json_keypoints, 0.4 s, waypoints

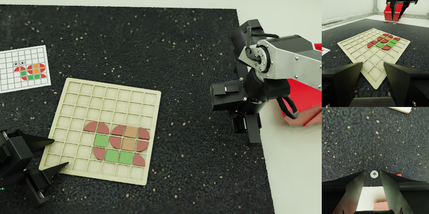R 297 -233 38, 0 1 -100, 100 0 0, 34. L 239 133 14, 47 -66 -58, -83 -55 -5, 53. Camera 9 3 691, 44 -11 -89, -5 -99 10
{"right": {"points": [296.8, -233.9, 157.7, 270.0, -233.0, 37.6, 324.3, -233.0, 37.8]}, "left": {"points": [181.9, 212.7, 83.9, 208.3, 113.0, 12.4, 269.4, 153.5, 16.2]}}

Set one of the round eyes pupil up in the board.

{"right": {"points": [299.8, -246.4, 154.7, 273.8, -246.6, 34.4, 328.3, -246.4, 35.0]}, "left": {"points": [170.5, 218.6, 71.8, 192.8, 124.5, -7.9, 252.2, 165.9, -7.2]}}
